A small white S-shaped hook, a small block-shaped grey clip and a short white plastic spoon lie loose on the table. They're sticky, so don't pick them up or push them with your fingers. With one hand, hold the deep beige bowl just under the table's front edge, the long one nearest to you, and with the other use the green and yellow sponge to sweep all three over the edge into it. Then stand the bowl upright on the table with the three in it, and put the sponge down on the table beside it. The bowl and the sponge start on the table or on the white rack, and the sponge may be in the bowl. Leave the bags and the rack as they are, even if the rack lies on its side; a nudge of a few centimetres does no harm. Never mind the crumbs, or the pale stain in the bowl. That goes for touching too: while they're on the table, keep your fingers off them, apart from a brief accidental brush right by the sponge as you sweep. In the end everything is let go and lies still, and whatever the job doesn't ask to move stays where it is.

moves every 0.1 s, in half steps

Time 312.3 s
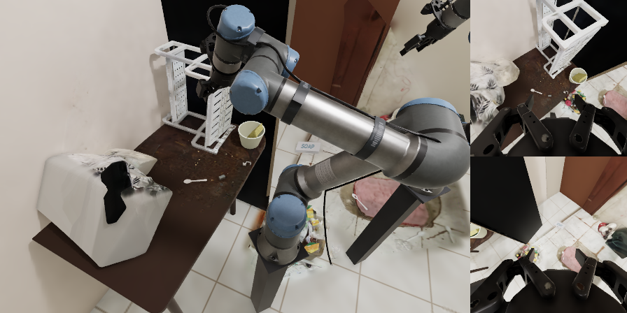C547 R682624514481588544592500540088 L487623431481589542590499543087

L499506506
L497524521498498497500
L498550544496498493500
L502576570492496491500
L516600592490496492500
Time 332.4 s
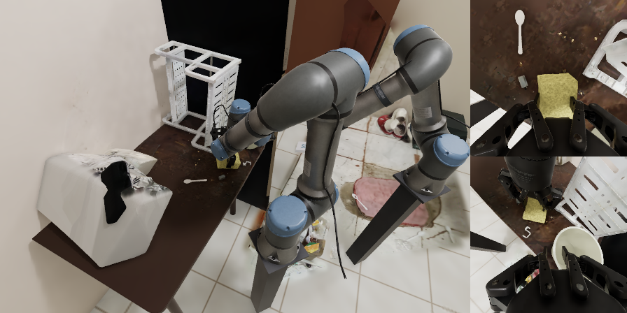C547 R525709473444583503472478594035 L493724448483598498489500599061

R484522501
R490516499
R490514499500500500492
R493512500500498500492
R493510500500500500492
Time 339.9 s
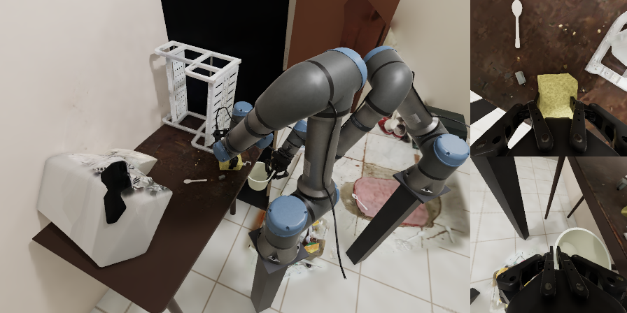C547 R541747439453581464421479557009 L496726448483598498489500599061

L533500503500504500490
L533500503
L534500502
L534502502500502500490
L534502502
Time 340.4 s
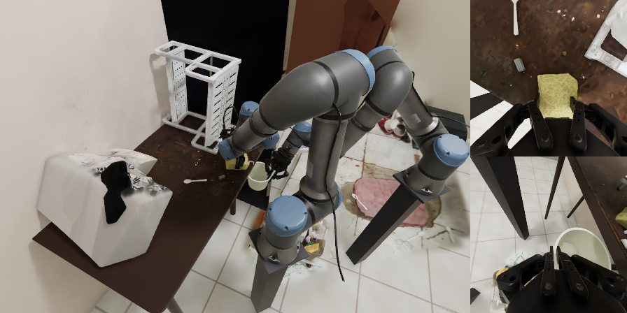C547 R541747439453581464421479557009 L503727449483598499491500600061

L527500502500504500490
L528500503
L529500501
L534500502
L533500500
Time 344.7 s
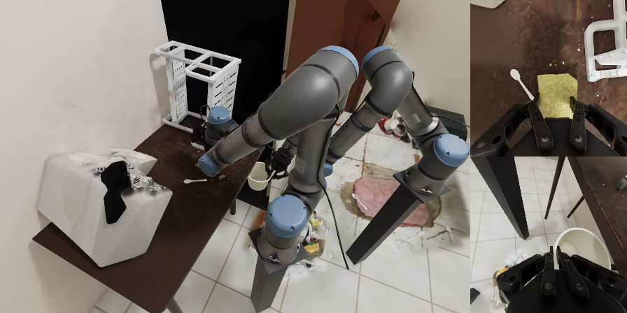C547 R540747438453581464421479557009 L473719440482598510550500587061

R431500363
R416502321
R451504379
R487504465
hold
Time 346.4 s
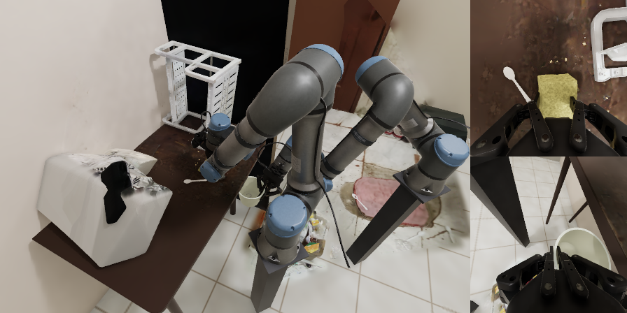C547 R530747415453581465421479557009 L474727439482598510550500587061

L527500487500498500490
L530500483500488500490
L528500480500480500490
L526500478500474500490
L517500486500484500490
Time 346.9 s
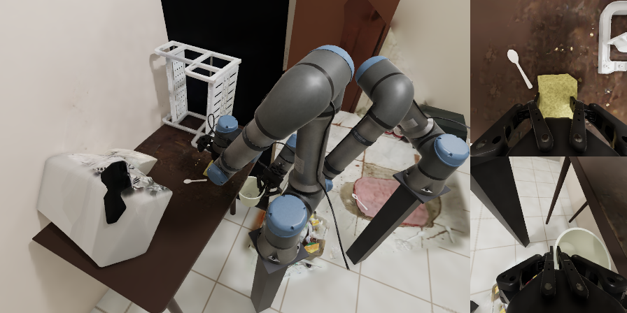C547 R530747415453581465421479557009 L480727435481598508539500592061

L519500488500484500490
L522500486500480500490
L529498482500474500490
L519500488500482500490
L520500490500484500490
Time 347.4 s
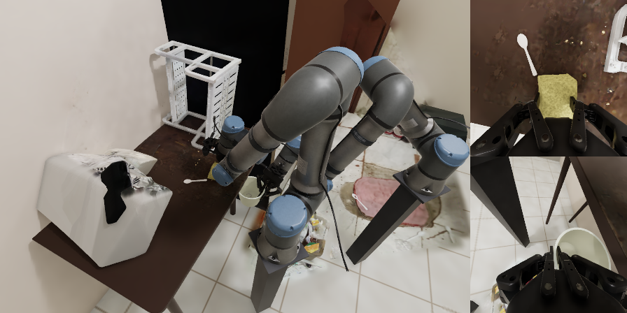C547 R530747415453581465421479557009 L484727432480598506525499597061

L522500490500480500490
L529500486499476498490
L520500490497484499490
L521500491498484501490
L525500491500480500490
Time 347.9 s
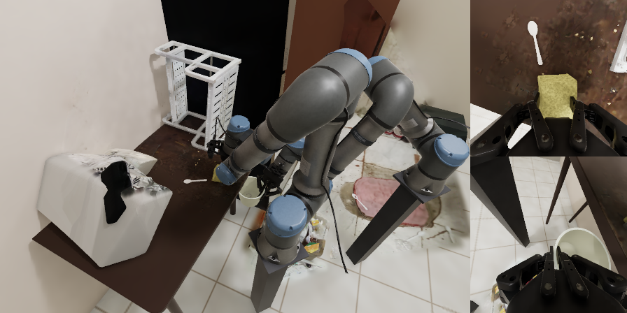C547 R530747415453581465421479557009 L489727430479598502510500600061

L531500489500474500490
L521500491500484500490
L520498494500484500490
L525498494500480500490
L532500494500474500490
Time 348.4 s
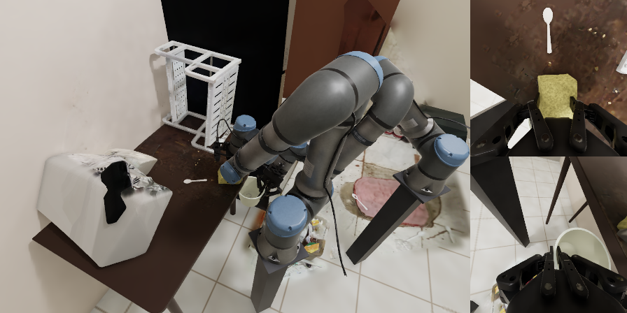C547 R530747415453581465421479557009 L495726428480598499493500600061

L523500495498484501490
L522500498500486500490
L526498500500486500490
L520500501500488500490
L520500501
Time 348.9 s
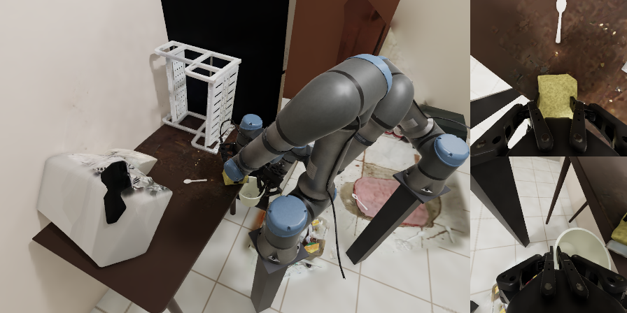C547 R530747415453581465421479557009 L501727428480598496482500598061

L522500505
L530498507
L530500507
L527500504
L519500504
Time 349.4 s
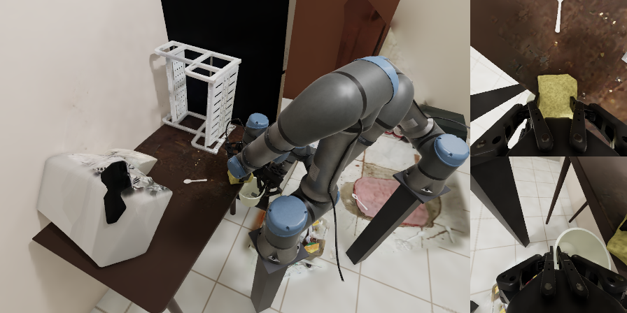C547 R530747415453581465421479557009 L507727429480598496482500598061

L511500502
L506488501
L500474500
L498464501
L498466501
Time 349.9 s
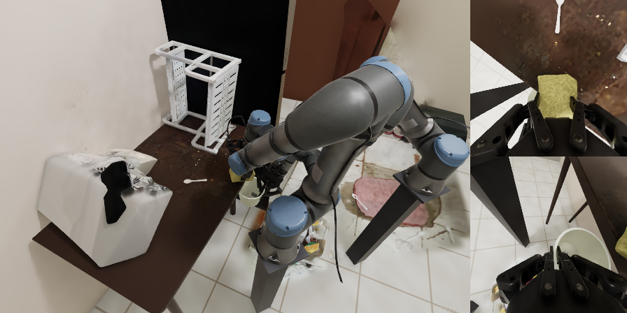C547 R530747415453581465421479557009 L508722430480598496482500598061

L498466501
L498466501
L498470501
L498484501
L498494501
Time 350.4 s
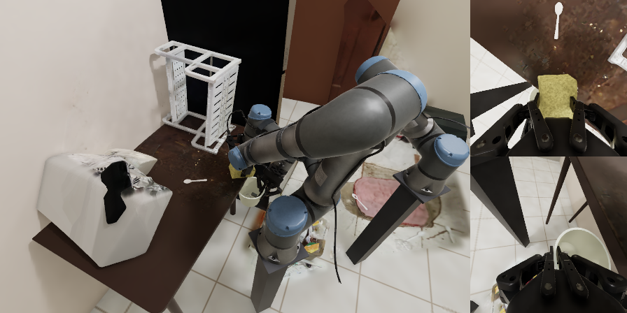C547 R530747415453581465421479557009 L508717430480598496482500598061

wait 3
L493498500500496500490
L472500497500480500490
L442500492500458500490
L413502482499436498490
L392502472501420497490
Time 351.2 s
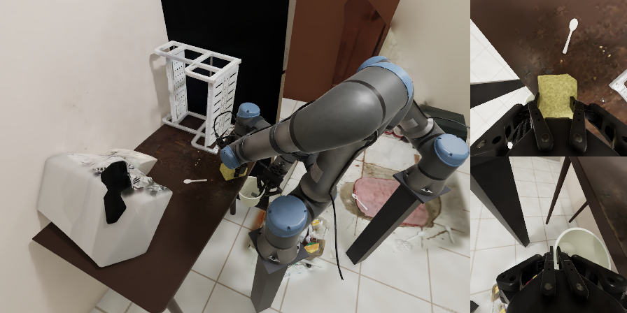C547 R530747415453581465421479557009 L499717428481598492460500592061

L377504460499410498490
L369504451500404500490
L368506439498402501490
L376508430497404502490
L391508427496412500490
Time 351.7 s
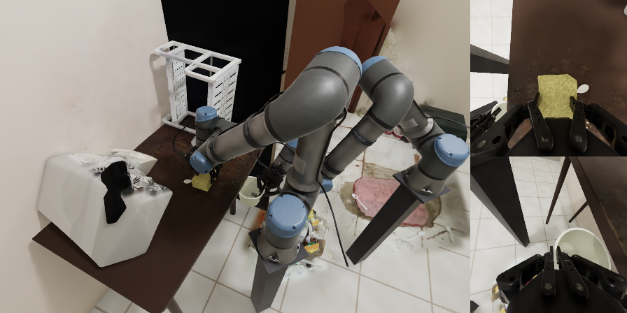C547 R530747415453581465421479557009 L467718415494598480406501533061

L409508432496424500490
L430506443497442502490
L457504463498464501490
L482502483498484501490
L495502496
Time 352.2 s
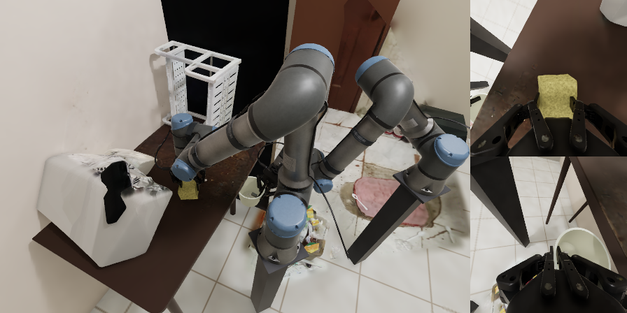C547 R530747415453581465421479557009 L455719406500597477400500499061

L500502500
hold
hold
L499512498497500499490
L501522497
L501532497494500499490
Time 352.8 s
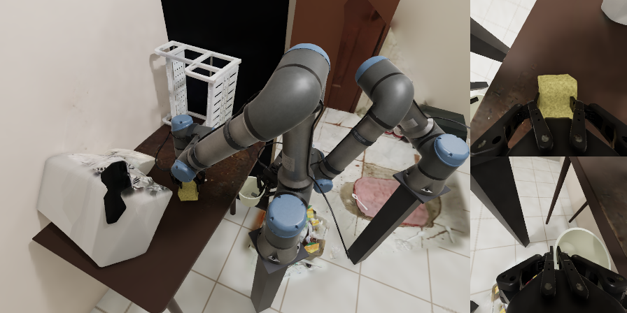C547 R530747415453581465421479557009 L455721405500597475400500498061

L502528496
L501526497
L502522499
L500516504
L499508510
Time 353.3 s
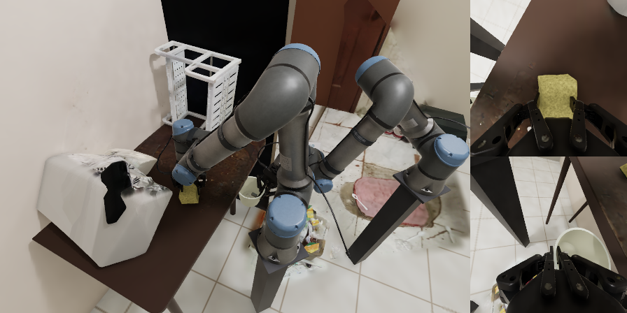C547 R530747415453581465421479557009 L455726405501597474400500498061

L494502520
L491502527498502501490
L493502526
L489500524500518500490
L484500522499532498490
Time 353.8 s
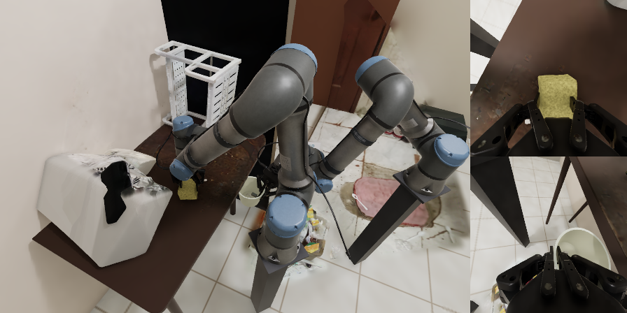C547 R530747415453581465421479557009 L453726411499596473400500505061

L485500517499528498490
L486502516500528500490
L486502519500532500490
L490502518500528500490
L491500520500528500490
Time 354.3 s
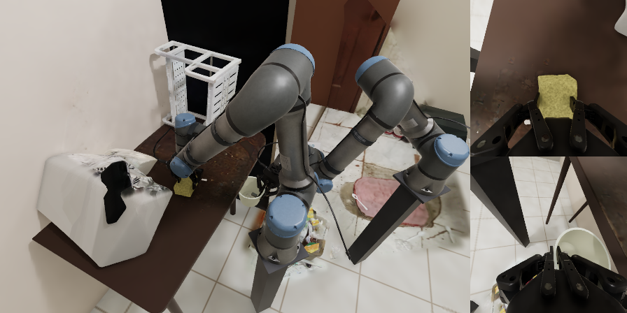C547 R530747415453581465421479557009 L449726415492596474404500528061

L491500523500534500490
L493502519500528500490
L495502518499528498490
L493500523500532500490
L493500533500544500490
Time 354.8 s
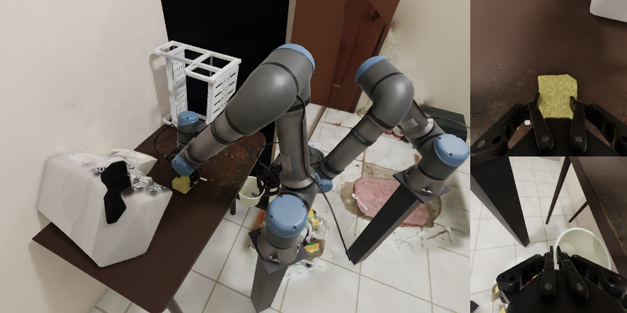C547 R530747415453581465421479557009 L447726420486596477415500552061

L496502534500544500490
L499502532499544498490
L504502533499546498490
L506502532502544499490
L509502532502544499490
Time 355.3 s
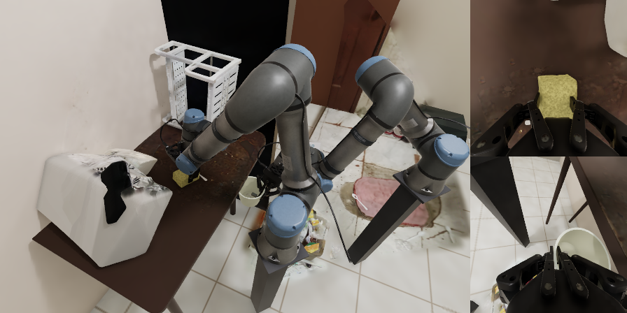C547 R530747415453581465421479557009 L447726428479596484438500578061

L509502530500544500490
L512502530499544498490
L516504528500544500490
L518502529500544500490
L519502526500546500490
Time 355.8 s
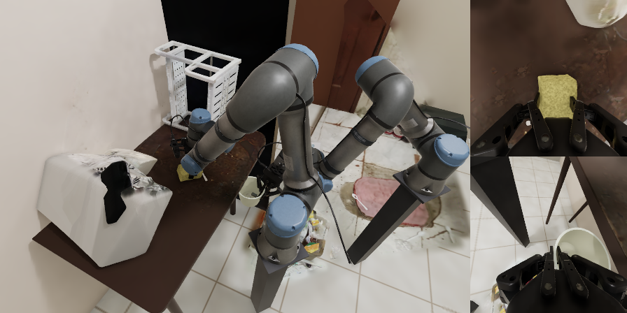C547 R530747415453581465421479557009 L450726434474596492469500595061

L521502525499544498490
L522500524500544500490
L524500523500544500490
L525500520500546500490
L526500519500544500490
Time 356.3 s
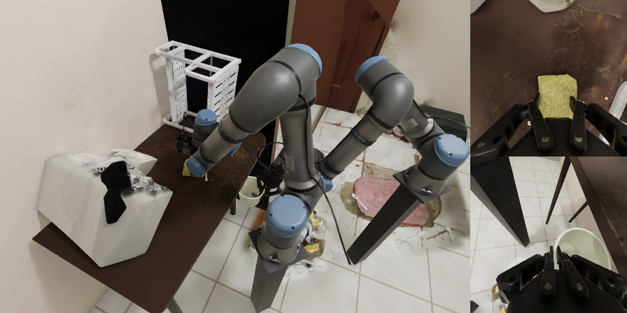C547 R530747415453581465421479557009 L454726439473596501505500600061

L526500514500538500490
L524500511502534499490
L525500503502520499490
L530500495500508500490
L533498493
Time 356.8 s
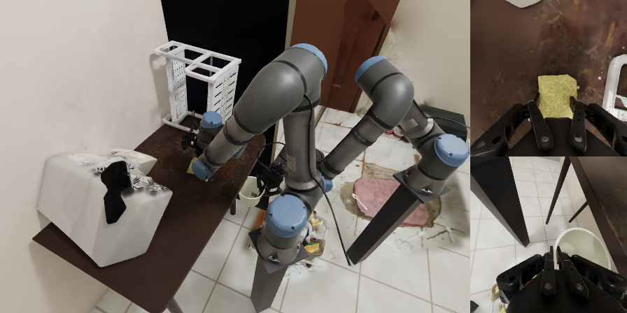C547 R530747415453581465421479557009 L460727441474596506523500597061

L533498493
L533500493500502500490
L532500491
L532500491
L527498494
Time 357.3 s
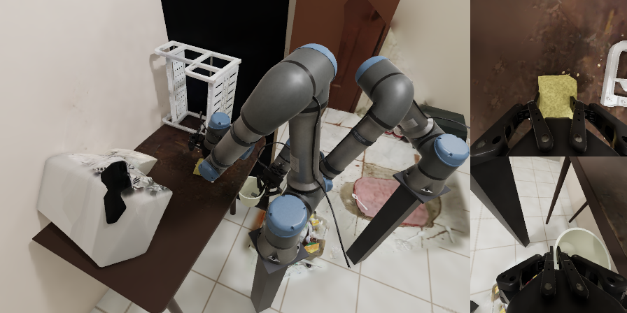C547 R530747415453581465421479557009 L467726439474596506523500597061

L527500494
L529500493
L532500491
L532500491
L532500491
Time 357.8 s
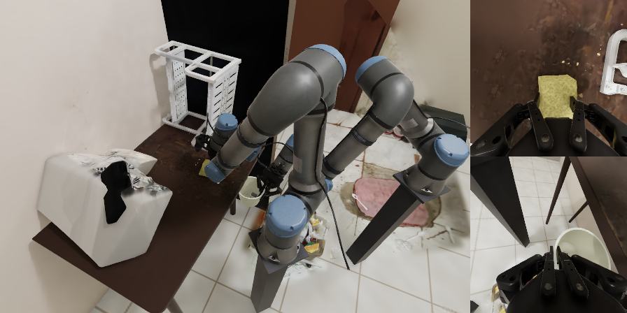C547 R530747415453581465421479557009 L474727437474596506523500597061

L532500491
L532498491
L528498492
L529500493
L529500493
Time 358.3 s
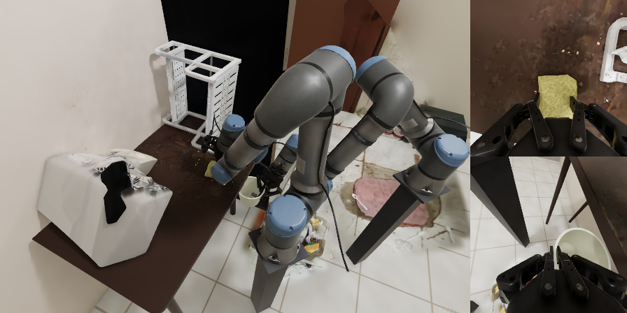C547 R530747415453581465421479557009 L481726436474596506523500597061

L532500491
L532500491
L534500490
L532500491
L532500491
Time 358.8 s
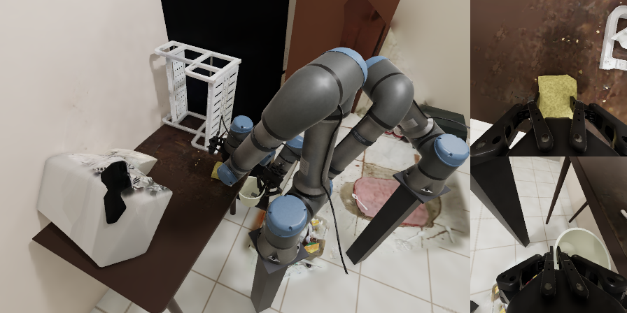C547 R530747415453581465421479557009 L488726434474596506523500597061

L526500493
L529500493
L530500491
L534500490
L532500491
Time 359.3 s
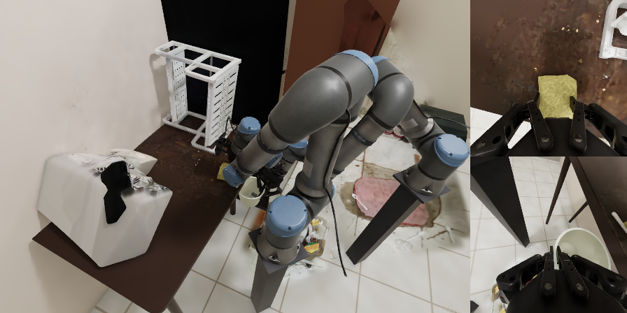C547 R530747415453581465421479557009 L494726432474596506523500597061

L532500491
L532502491
L534500490
L528502492
L528500492
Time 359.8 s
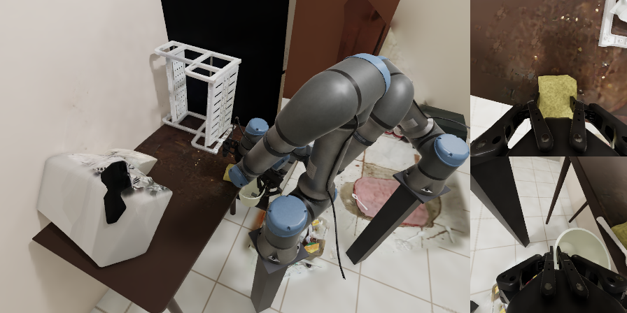C547 R530747415453581465421479557009 L501726430474596506523500597061

L526502493
L528500492
L520500494
L514500496
L506488498
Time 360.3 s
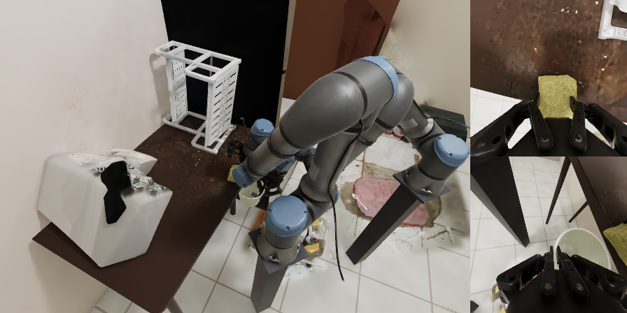C547 R530747415453581465421479557009 L506726429474596506523500597061

L503476498
L500466500
L500468500
L500468500
L500468500
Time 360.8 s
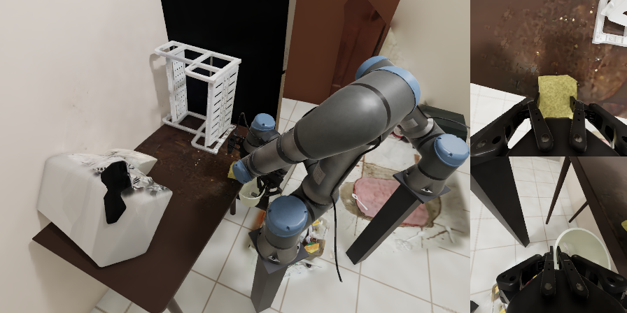C547 R530747415453581465421479557009 L506719429474596506523500597061

L500470500
L500484500
L500494500
hold
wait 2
R511500498 L488502500499502498490
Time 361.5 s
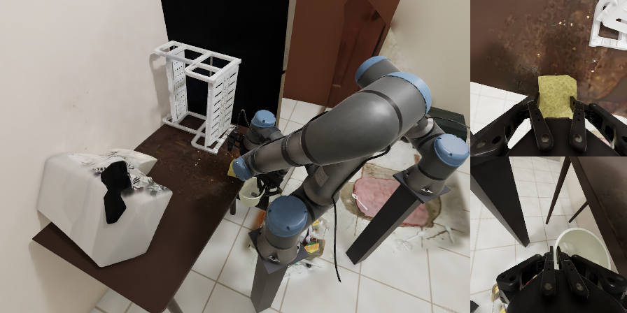C547 R530747415453581465421479557009 L506717429474596506523500597061

R523498495 L476504499
R532496494 L468506499
R526494493 L471506499501500497490
R527494494 L472506501
R528494492 L469506501
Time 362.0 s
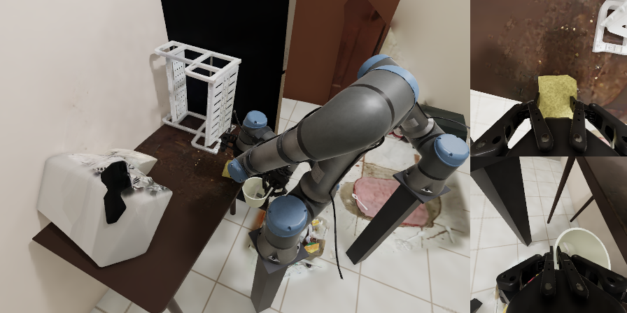C547 R536748414454581465421479557009 L499718429476597506524500597061

R531494492 L468506502501502497490
R526494493501500502492 L471504502
R523486495 L471504502500500496490
R519476497 L471506499
R519470497 L468506499
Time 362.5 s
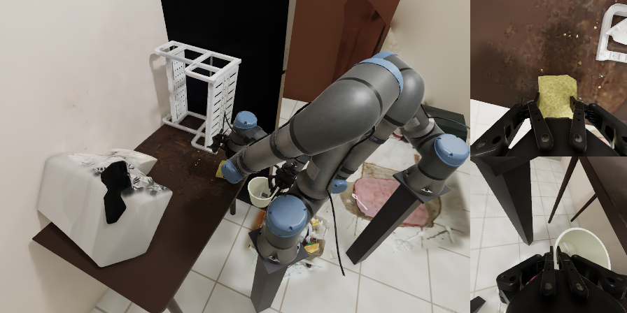C547 R542745414453581465421479557009 L492719429478597506524500597061

R519470497 L469506501499502498490
R517476496 L472504501
R506474498 L472506501500502496490
R500470500 L471506499
R496464500 L468506502
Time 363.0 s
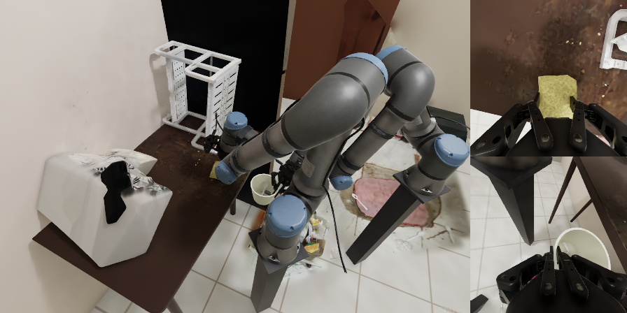C547 R545739413453581465421479557009 L486720429480598505526500597061

R496464500 L469506501
R497466502 L469506501499500498490
R497464502 L469506501
R497464502 L469506501500500496490
R497464502 L469506501
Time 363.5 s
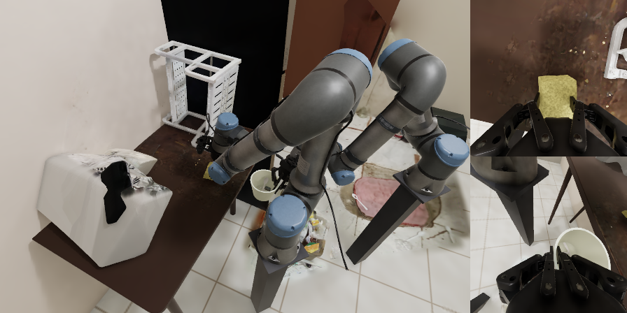C547 R544733414453581465421479557009 L479721429481598505526500597061

R495464503 L467506500500502496490
R494464502 L468506499
R494464502 L468506499
R496464500 L469508501501500497490
R497462502 L468506502
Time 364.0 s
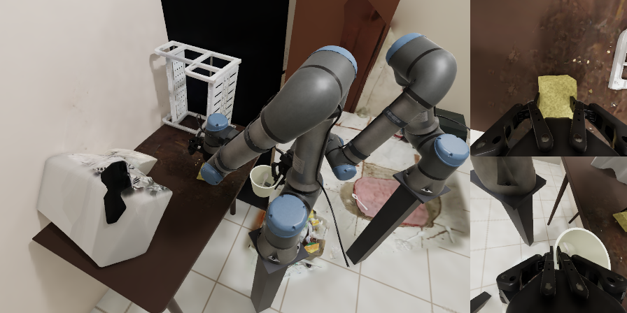C547 R543725414453581465421479557009 L471723429483598505526500596061

R497462502 L468506502500500496490
R495464503 L471506499
R489466502 L478506500
R486468504 L490504499
R483468506 L494502502
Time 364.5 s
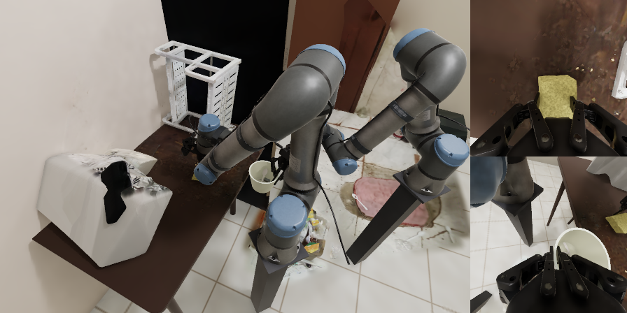C547 R542718415453581465421479557009 L466724429485599504526500596061

R483468506 L496500500
R488478503 L496500500
R488478503
R486476504
R483468506
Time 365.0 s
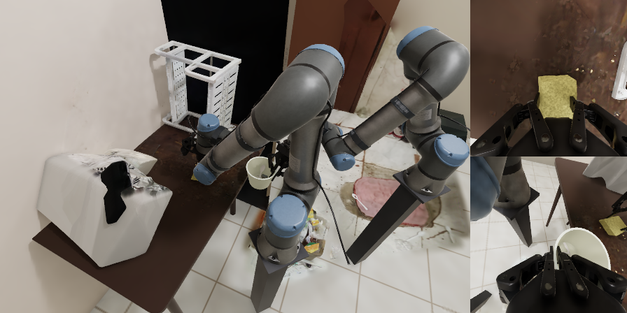C547 R538713416453581465421479557009 L466724430485599504526500596061

R483468506
R489476505
R483486506
R478494510
R469496515
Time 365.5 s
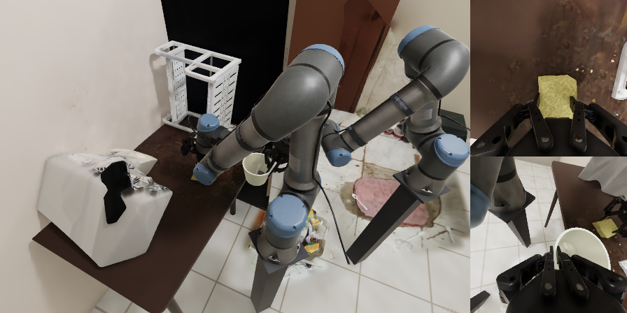C547 R535709418453581465421479557009 L466724430485599504526500596061

R471500514
R471500514
R476500511
R475500513
R474500512
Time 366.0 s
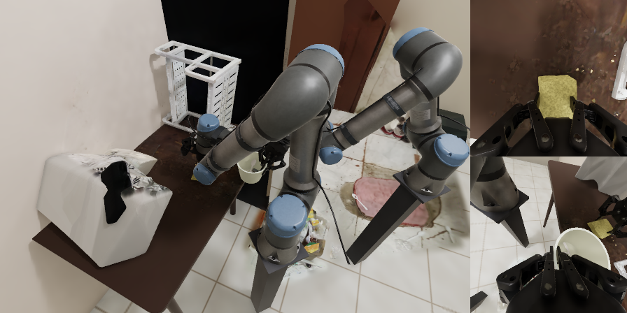C547 R528709421453581465421479557009 L466724430485599504526500596061

R471500514
R471500514
R470500517
R475500513
R476500511
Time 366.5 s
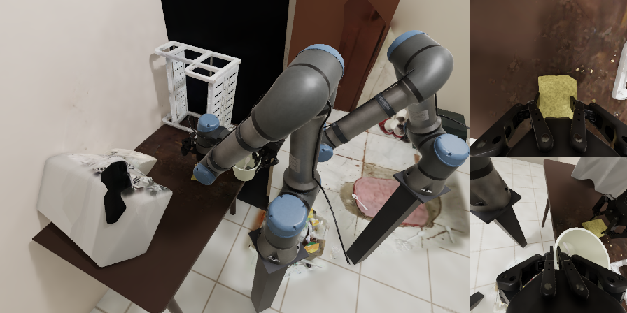C547 R522709424453581465421479557009 L466724430485599504526500596061

R474498512
R471498514
R471500514
R471500514
R474500512
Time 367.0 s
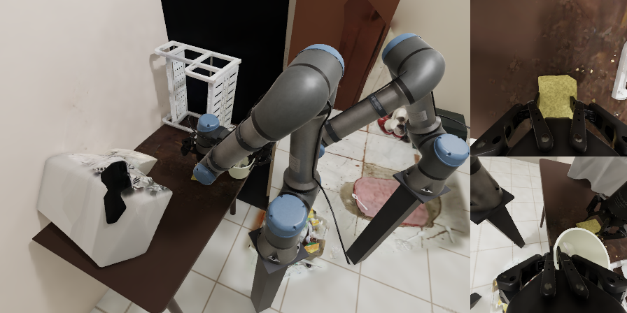C547 R515709427453581465421479557009 L466724430485599504526500596061

R477504512
R477510512
R474512515
R479508511
R487510506 L500508500
